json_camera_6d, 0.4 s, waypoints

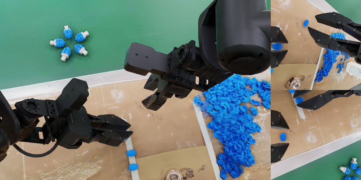R 35 12 754, -34 28 90, 15 -93 35, 34. L -26 101 734, 74 16 65, 32 77 -55, 16. Camera 768, 0 -36 -93
{"right": {"position": [0.035, 0.012, 0.754], "rotation": [-0.930, -0.250, -0.270, 0.149, -0.926, 0.346], "gripper": 0.034}, "left": {"position": [-0.026, 0.101, 0.734], "rotation": [0.595, -0.616, -0.516, 0.318, 0.770, -0.553], "gripper": 0.016}}

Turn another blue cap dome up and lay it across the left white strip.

{"right": {"position": [0.038, 0.011, 0.767], "rotation": [-0.975, -0.184, -0.127, 0.130, -0.929, 0.347], "gripper": 0.033}, "left": {"position": [-0.019, 0.112, 0.744], "rotation": [0.708, -0.453, -0.542, 0.241, 0.876, -0.417], "gripper": 0.009}}
